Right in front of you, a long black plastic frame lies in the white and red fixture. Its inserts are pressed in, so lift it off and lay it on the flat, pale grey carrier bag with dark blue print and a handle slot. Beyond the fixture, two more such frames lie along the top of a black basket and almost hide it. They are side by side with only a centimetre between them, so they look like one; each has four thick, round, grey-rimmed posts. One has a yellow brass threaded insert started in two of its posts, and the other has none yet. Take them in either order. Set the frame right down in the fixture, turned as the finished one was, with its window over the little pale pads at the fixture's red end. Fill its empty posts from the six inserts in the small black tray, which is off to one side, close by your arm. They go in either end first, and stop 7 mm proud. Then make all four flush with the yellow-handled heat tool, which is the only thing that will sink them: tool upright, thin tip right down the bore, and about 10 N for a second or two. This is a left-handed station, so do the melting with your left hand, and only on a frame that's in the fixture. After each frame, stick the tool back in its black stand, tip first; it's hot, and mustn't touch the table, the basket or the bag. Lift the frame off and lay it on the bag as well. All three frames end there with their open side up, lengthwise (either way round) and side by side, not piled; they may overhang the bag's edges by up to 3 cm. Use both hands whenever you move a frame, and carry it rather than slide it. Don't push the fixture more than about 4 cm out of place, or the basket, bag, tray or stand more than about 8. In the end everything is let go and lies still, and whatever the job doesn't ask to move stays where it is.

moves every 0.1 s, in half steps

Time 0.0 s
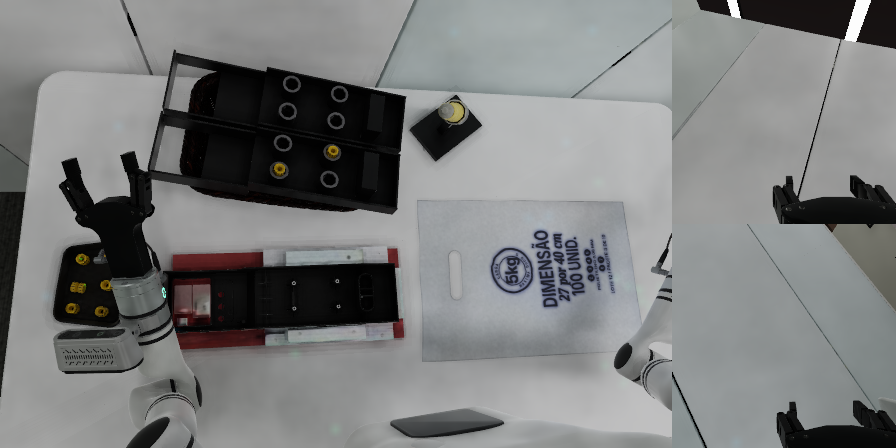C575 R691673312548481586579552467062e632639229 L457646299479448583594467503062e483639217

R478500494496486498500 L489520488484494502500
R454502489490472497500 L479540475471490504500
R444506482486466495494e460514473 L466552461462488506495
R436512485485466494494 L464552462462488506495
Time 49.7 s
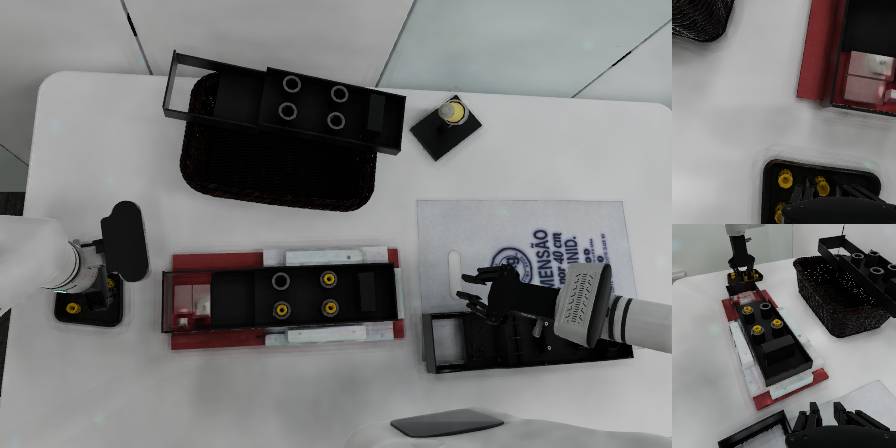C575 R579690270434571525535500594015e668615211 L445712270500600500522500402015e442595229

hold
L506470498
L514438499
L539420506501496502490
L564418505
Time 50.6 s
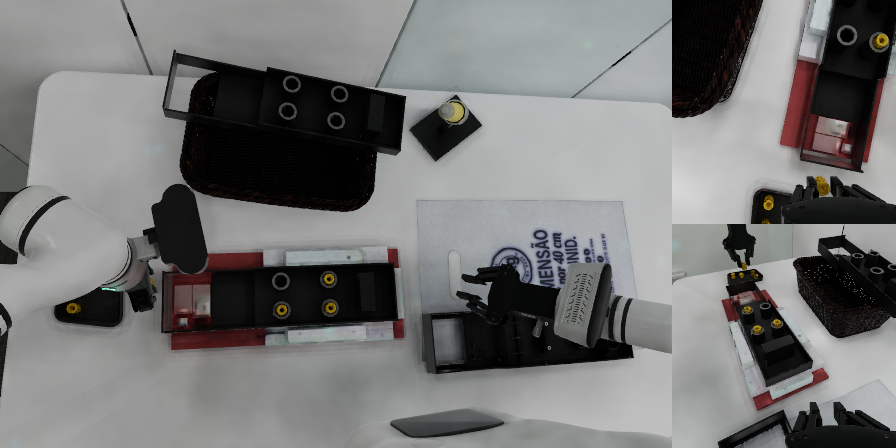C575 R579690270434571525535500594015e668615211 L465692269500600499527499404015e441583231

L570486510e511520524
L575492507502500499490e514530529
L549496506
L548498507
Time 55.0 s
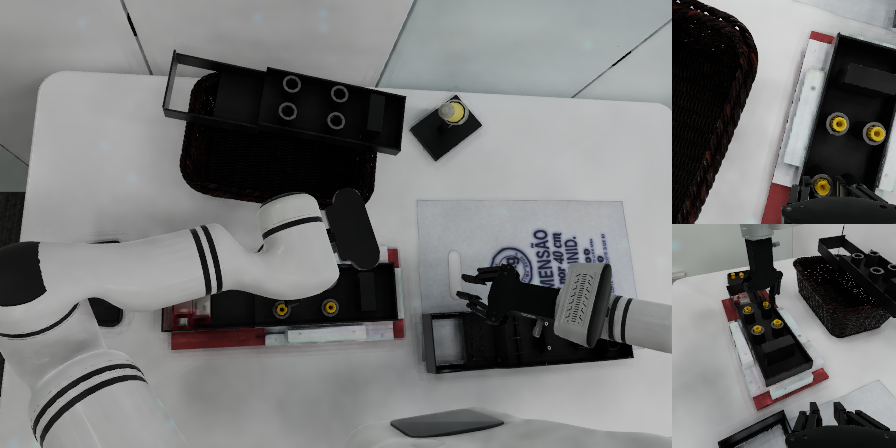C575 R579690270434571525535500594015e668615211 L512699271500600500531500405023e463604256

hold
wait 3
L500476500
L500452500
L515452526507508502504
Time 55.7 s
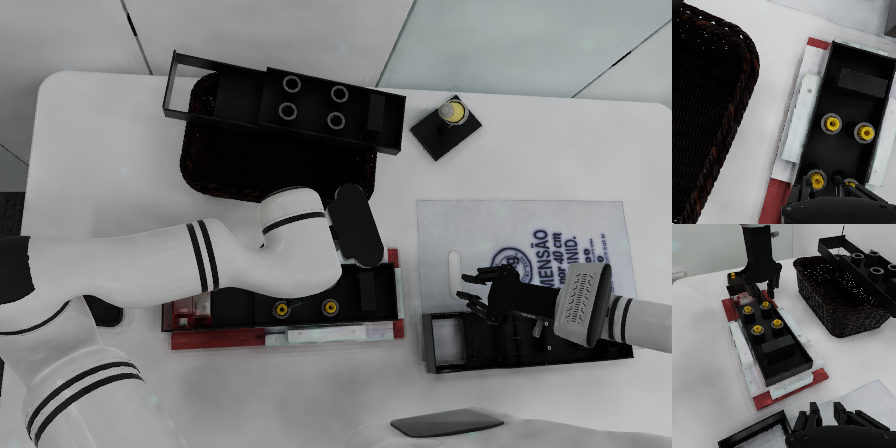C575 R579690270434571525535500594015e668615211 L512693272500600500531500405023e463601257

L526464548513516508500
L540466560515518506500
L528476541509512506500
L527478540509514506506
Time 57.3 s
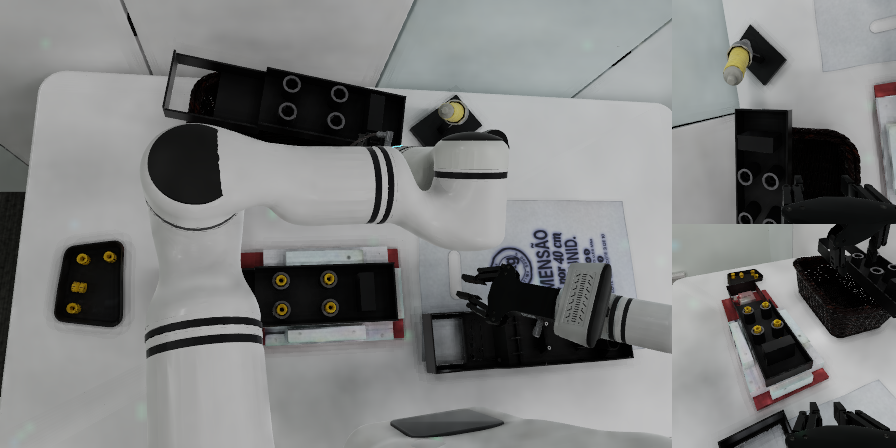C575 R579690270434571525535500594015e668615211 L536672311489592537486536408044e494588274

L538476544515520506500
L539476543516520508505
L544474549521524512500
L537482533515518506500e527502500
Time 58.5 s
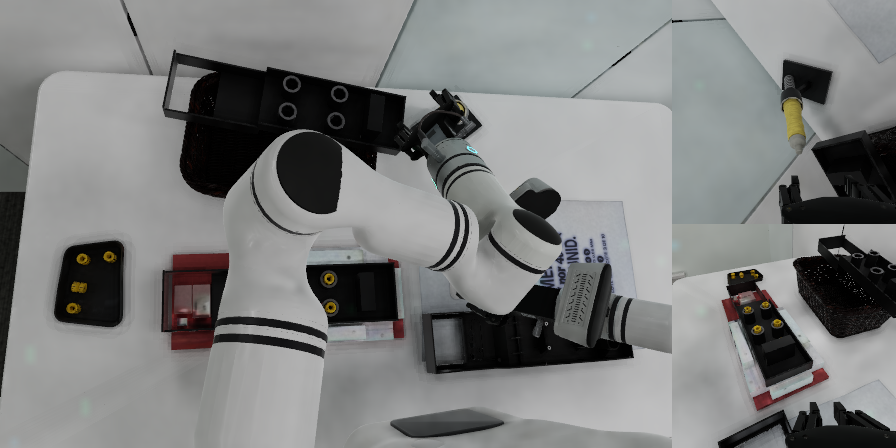C575 R579690270434571525535500594015e668615211 L557664328498568573438557446049e510588274

L525496507515520506500
L527500503515520506500
L517500503508510504500
L514500499505508504500
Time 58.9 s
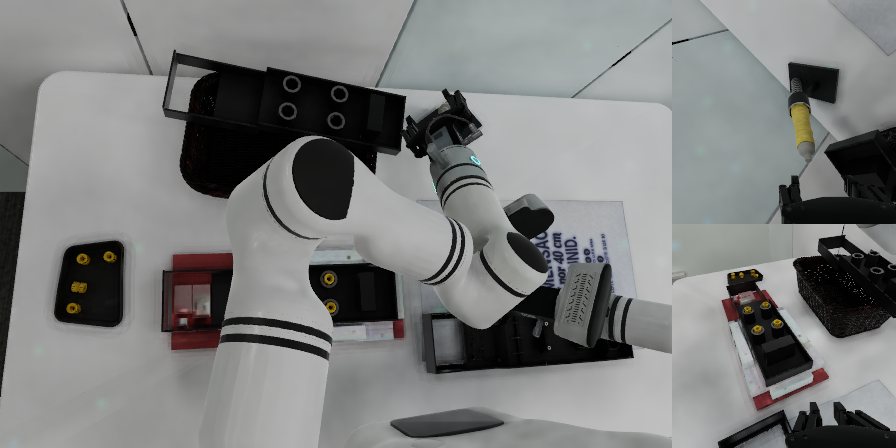C575 R579690270434571525535500594015e668615211 L561663329503562578431558457049e511589274

L515498504508510504500
L517498503508512504500
L516500501507510502500
L514500499508510504500
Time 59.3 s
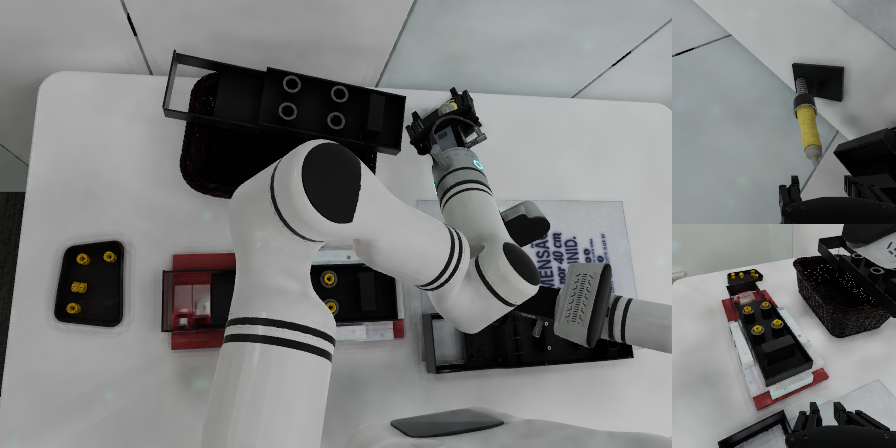C575 R579690270434571525535500594015e668615211 L563663330507558581427558465049e512590274

L514500499506510505500
L513500500505508504500
L508498501
hold
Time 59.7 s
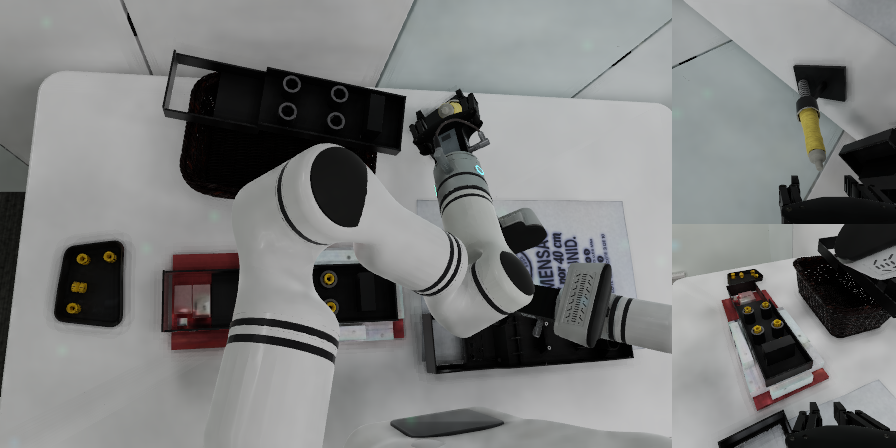C575 R579690270434571525535500594015e668615211 L564663330509556583424558470049e513591273

hold
hold
L513522510
L523544521499500498500
L527552517
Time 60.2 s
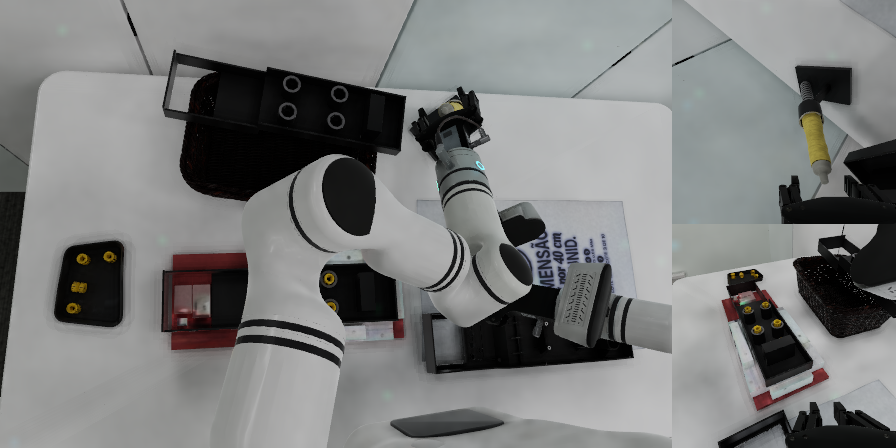C575 R579690270434571525535500594015e668615211 L567668334509555583425558469049e516594272

L527546513
L522536509
L516528505
L514524505
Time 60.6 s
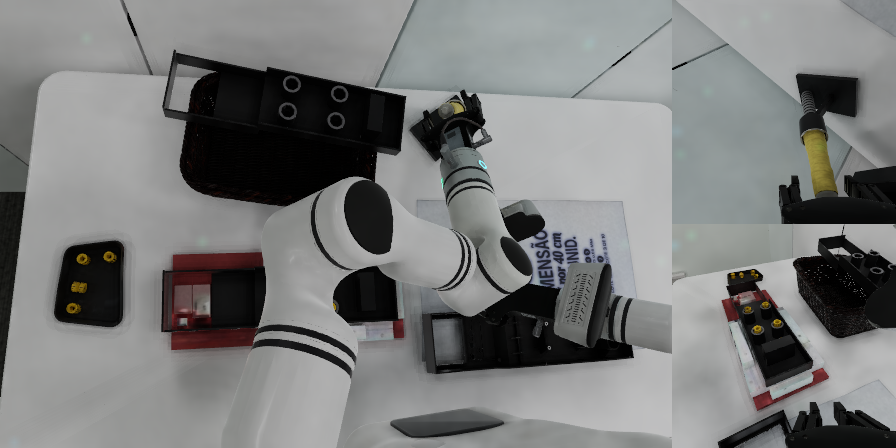C575 R579690270434571525535500594015e668615211 L571674336509556583425558469049e520598270

L512522506
L511518504
L508514501
L507512502
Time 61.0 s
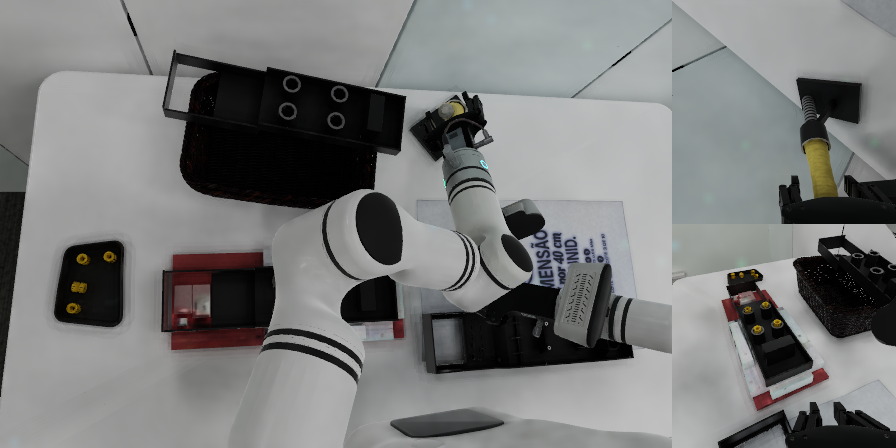C575 R579690270434571525535500594015e668615211 L573677337510556583425558469049e522600268

L505510504
L505510504
L506510501e514498495
L506510501e515496496
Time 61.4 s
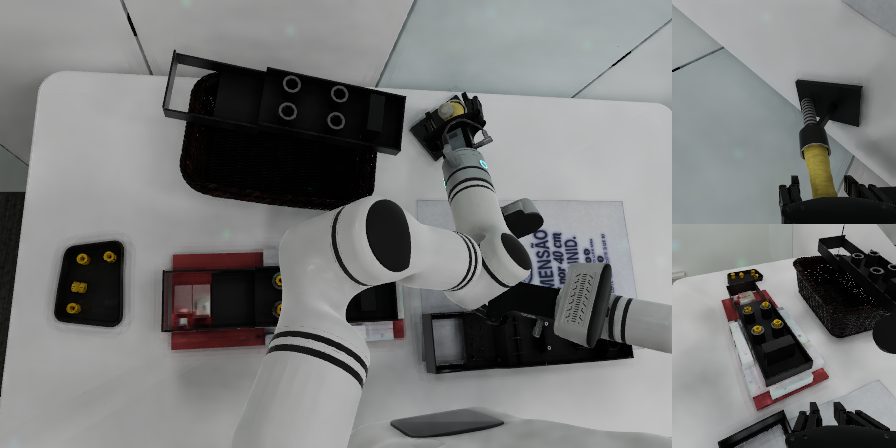C575 R579690270434571525535500594015e668615211 L573679338509556582425558469049e523601267

L506504501500500500460
L503502500500500500460
L500500500500500500462
L500500500500500500474
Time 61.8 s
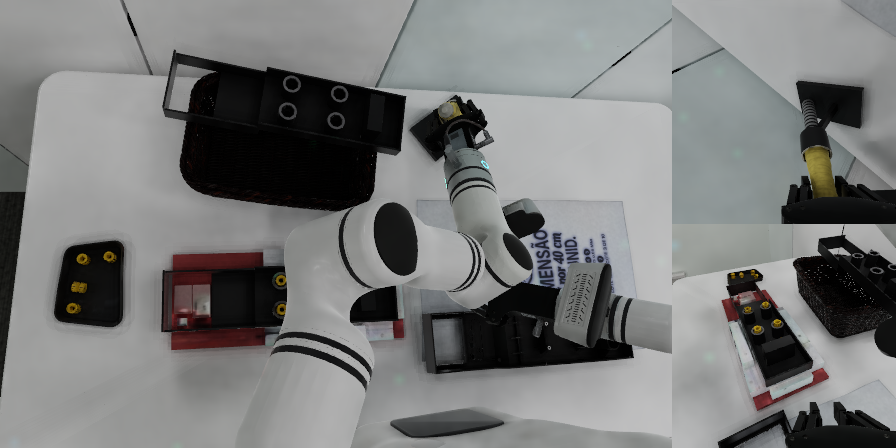C575 R579690270434571525535500594015e668615211 L574680338509556583425558469027e524601267

L500500500500500500474
L500500500500500500474
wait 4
L492484493
L486470488
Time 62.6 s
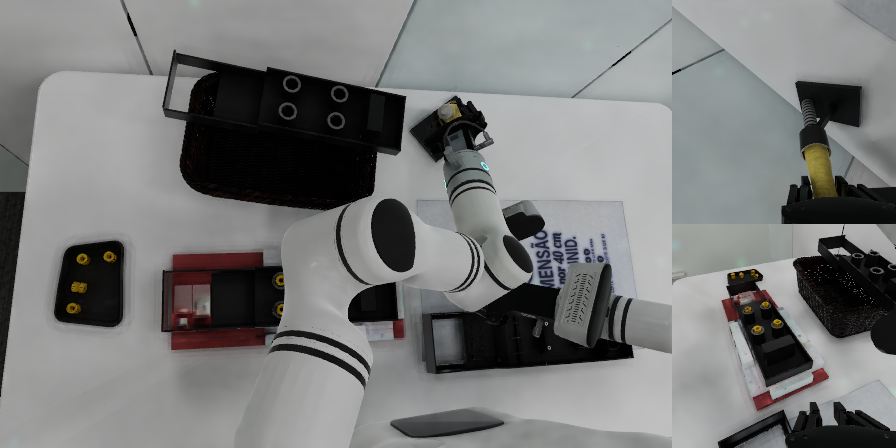C575 R579690270434571525535500594015e668615211 L573678336510556582424558469027e523599268

L475456486492486493490
L468448484486472488490
L468442484485468486490
L467444482485468486490
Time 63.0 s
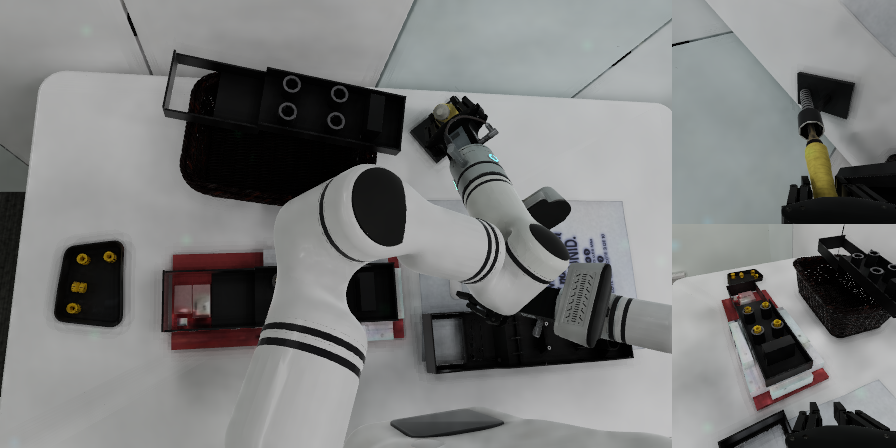C575 R579690270434571525535500594015e668615211 L568669332500564577437560451027e521592271

L465444483484468485490
L466446481482468486490
L466446481482468486490
L467446479482468486490
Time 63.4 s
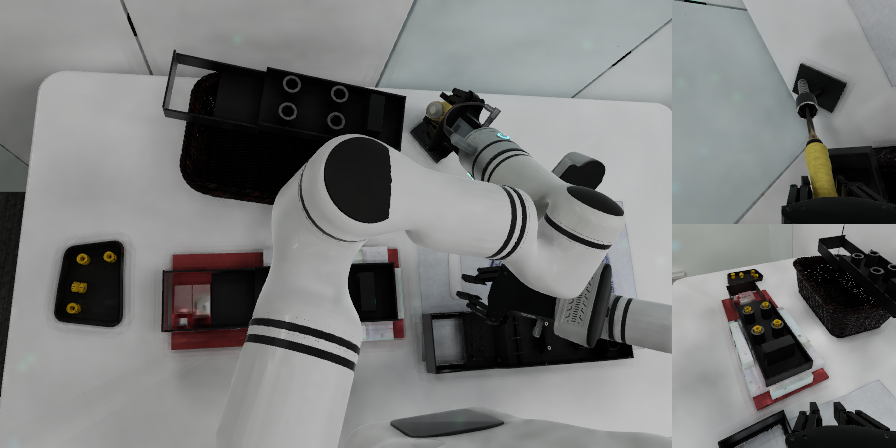C575 R579690270434571525535500594015e668615211 L561659327492575566457557430027e518584273

L467452479483468487490
L470458480483468487490
L475470476482466486490
L480478473482466486490
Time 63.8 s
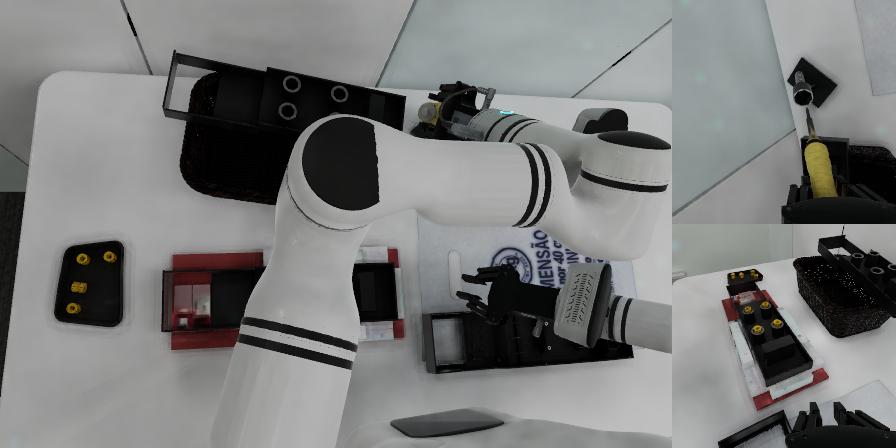C575 R579690270434571525535500594015e668615211 L556652321485584553481550416027e516579274

L483482470483468487490
L483482470483468487490
L481482471480468487490
L481482471480468487490
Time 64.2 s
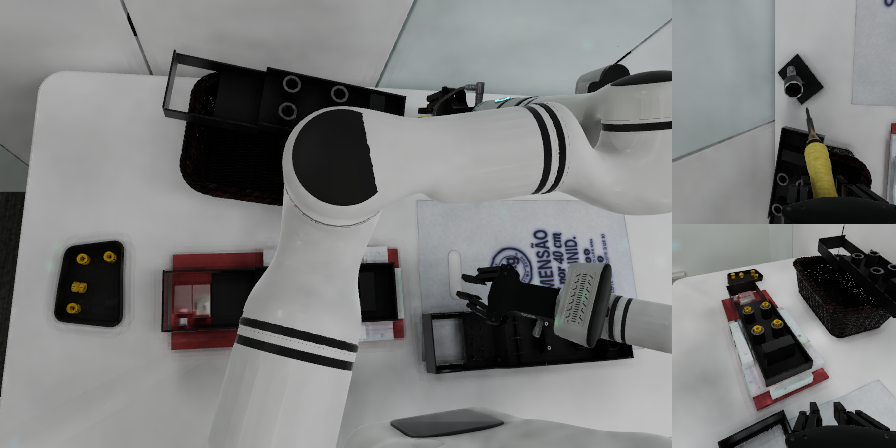C575 R579690270434571525535500594015e668615211 L553649315483591537506539408027e516577274

L481482471482466486490
L482484469482468486490
L480484470480468487490
L480484470480466487490
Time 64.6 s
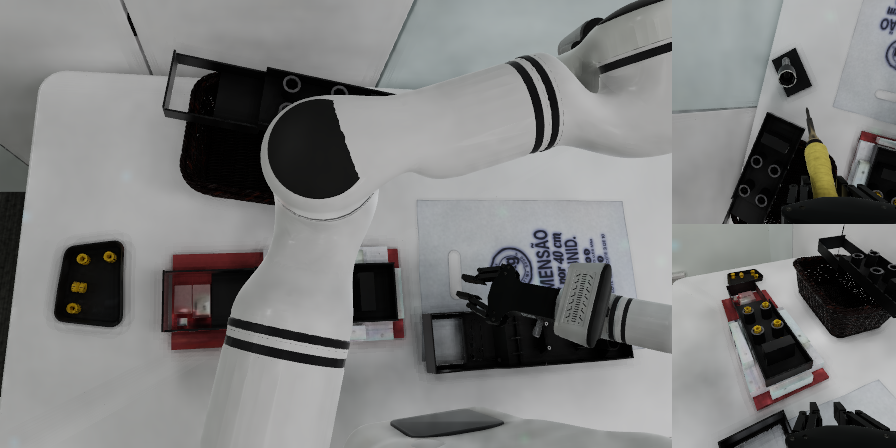C575 R579690270434571525535500594015e668615211 L550646308486597521531525408027e513575274

L483484470480466487490
L482484469480468487490
L480484470482468489490
L479486471482466489490
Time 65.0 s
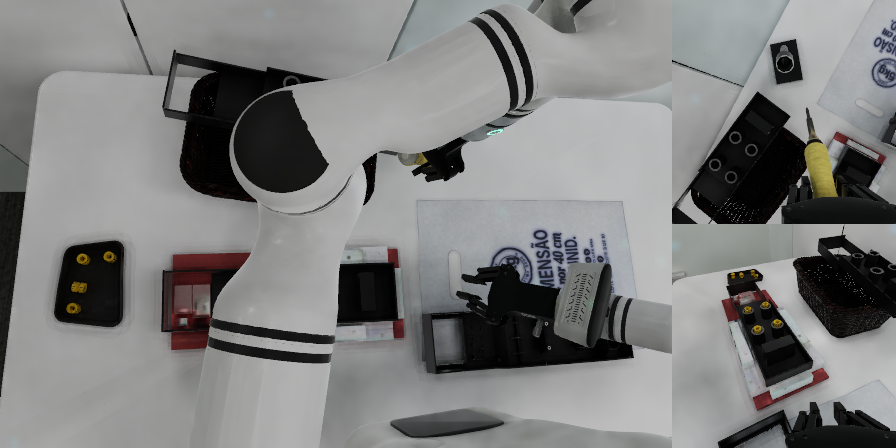C575 R579690270434571525535500594015e668615211 L547643302491599505553509416027e509574275

L480490470482466489490
L480492470482466489490
L480492470480466490490
L480494473480466493490
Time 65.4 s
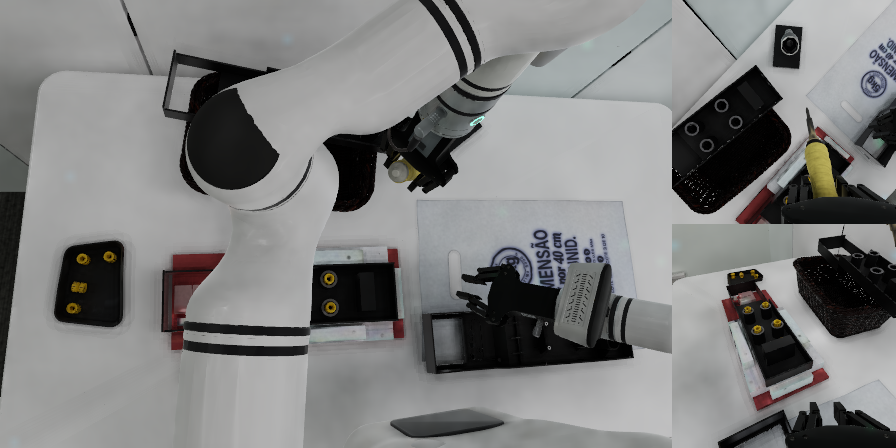C575 R579690270434571525535500594015e668615211 L544641296499600491573494431027e503575276

L480496473481466494490
L479498471481466494490e463500500
L477500472481466494490e459500498
L479502475482466496490
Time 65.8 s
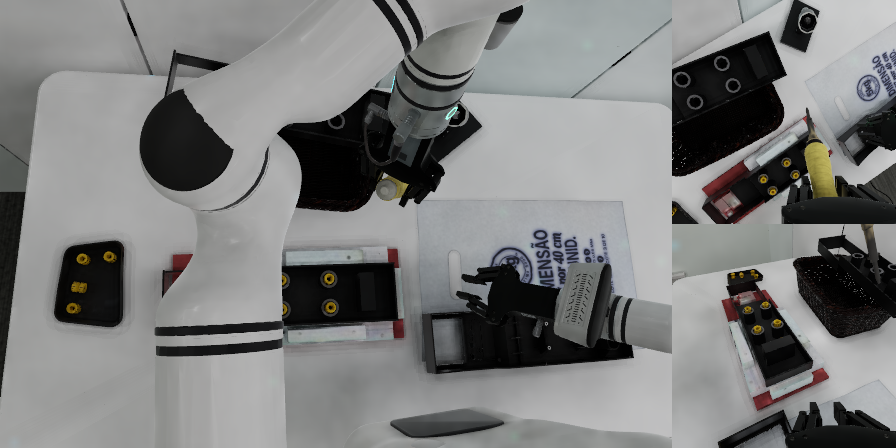C575 R579690270434571525535500594015e668615211 L540641290506597478587484453027e497576275

L478504474482466496490
L479506471480466497490
L477506472480466500490
L478506474479466498490
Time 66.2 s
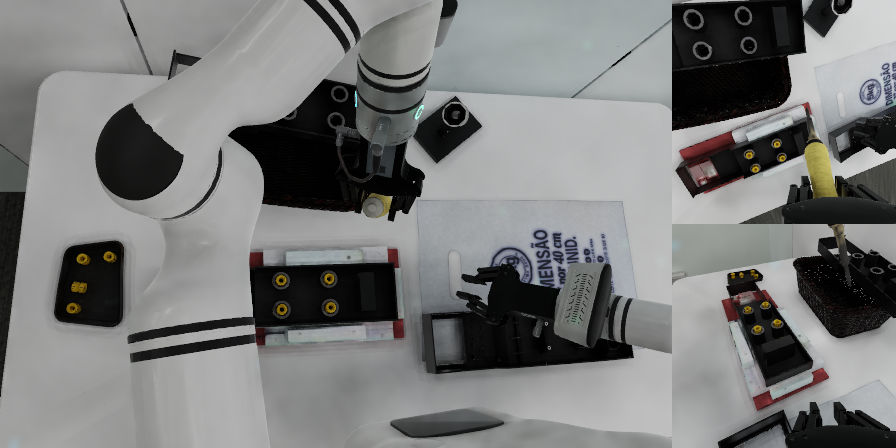C575 R579690270434571525535500594015e668615211 L536642285514594468595478478027e490579275

L478506474480466497490e453508490
L477508472482464499490e448506486
L479506475482464499490
L478508477482466499490
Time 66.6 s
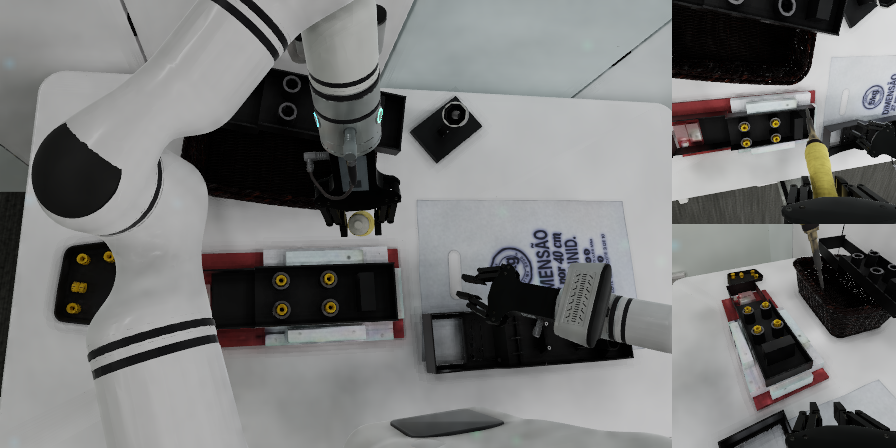C575 R579690270434571525535500594015e668615211 L532644279524589460597477507027e481582272

L476508478482466499490
L477508479482464499490
L476510481483464500490
L474510482486464501490
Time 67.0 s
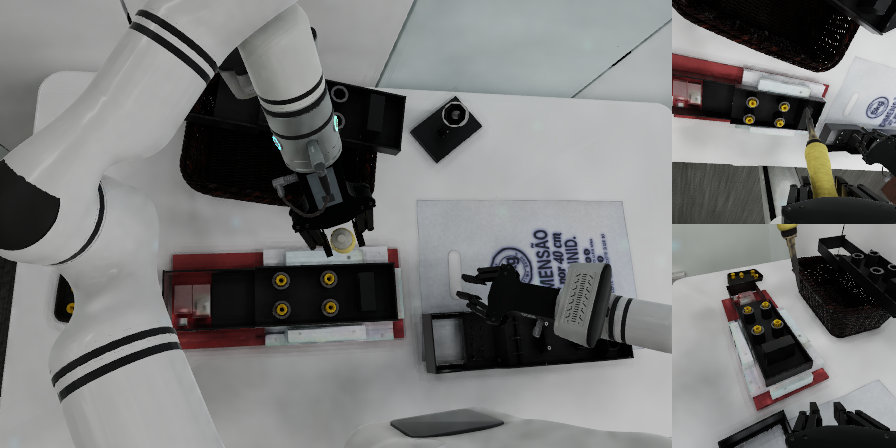C575 R579690270434571525535500594015e668615211 L527646275534584457592480534027e472586268

L472510486486464501490e445508466
L472512489486462501490
L470512490487462502490
L468514491488462504490
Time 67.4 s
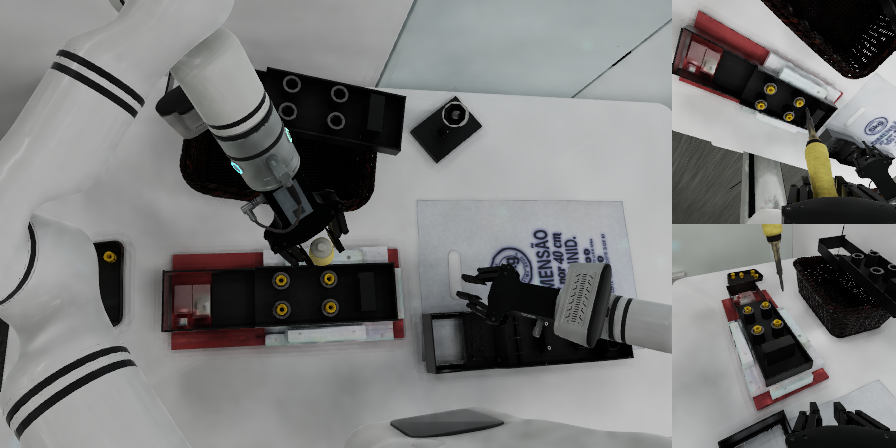C575 R579690270434571525535500594015e668615211 L521648273544580459580487559027e462588261

L468514494489462506490
L469514495491462504490
L469514495490462503490
L469514495490466503490
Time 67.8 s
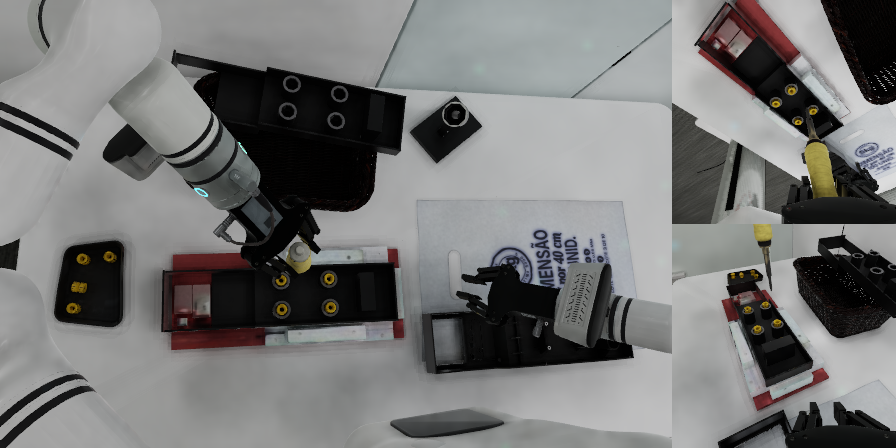C575 R579690270434571525535500594015e668615211 L515651272551579465561495579027e454589253

L480510497494478502490
L489510498497488502490
L494512499498490501490
L492514499498492501490
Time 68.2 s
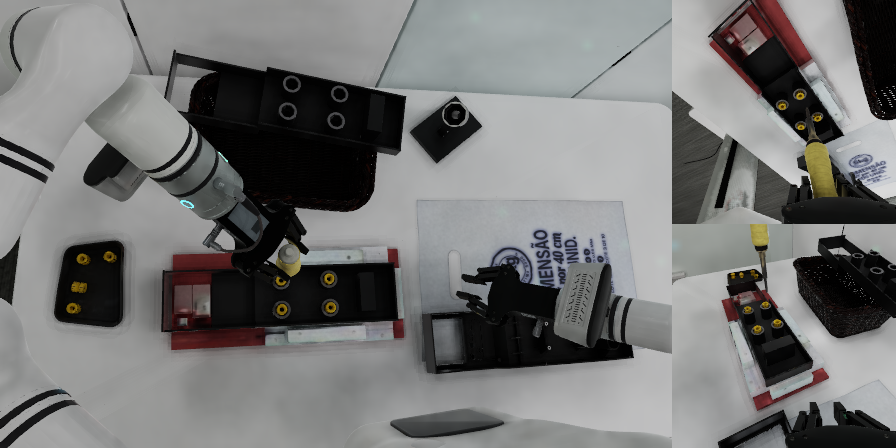C575 R579690270434571525535500594015e668615211 L513654271553579468553498584027e451590249

L492512499498494501490e497516490
L494510499498494501490e500514493
L498510497497494500490
L496510498
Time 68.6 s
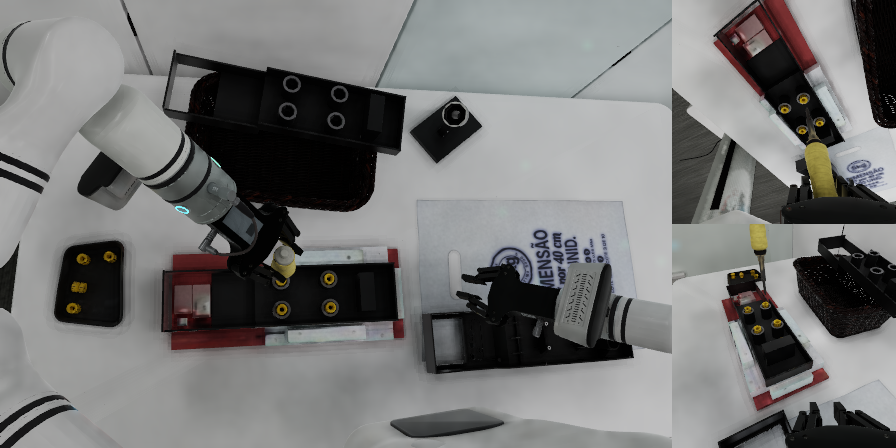C575 R579690270434571525535500594015e668615211 L512656271554579470550499587027e450592247

L496510498497496500490
L497506500
hold
hold
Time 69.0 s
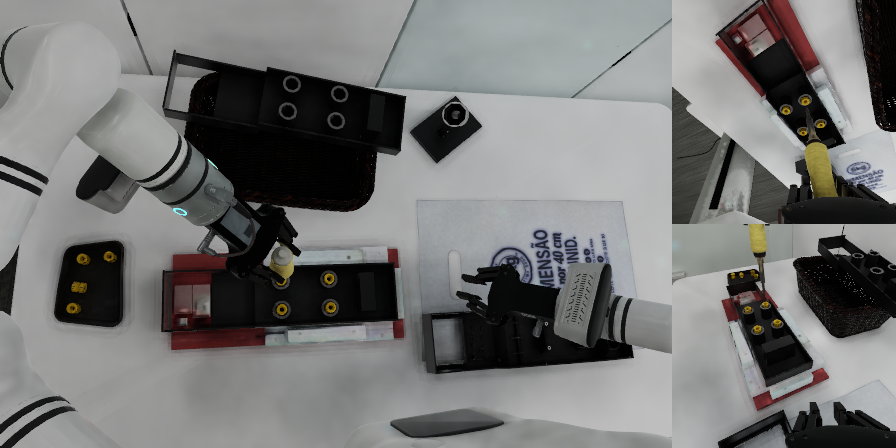C575 R579690270434571525535500594015e668615211 L512657271554578470549500587027e450593247

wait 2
L502508499
L502516499
L502520499
L504520499
